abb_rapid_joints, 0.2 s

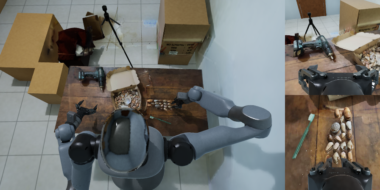R joints -127 -21 59 108 34 -10 -38, 335 -268 49, 0 35 -94, 100 2 1, 25. L joints 108 -80 -73 -135 -13 34 43, 307 340 156, 79 -19 -58, -25 -97 -3, 103. Camera -8 -49 1211, 34 1 -94, 4 -100 0
T_ROB_R: MoveAbsJ [-127.0,-20.7,59.2,108.3,33.8,-10.2,-37.7], vmax, fine, tool0;
T_ROB_R: g_MoveTo 24.7;
T_ROB_L: MoveAbsJ [108.0,-79.8,-73.3,-135.2,-12.8,33.7,43.4], vmax, fine, tool0;
T_ROB_L: g_MoveTo 103.2;

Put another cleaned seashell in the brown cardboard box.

T_ROB_R: g_MoveTo 25.0;
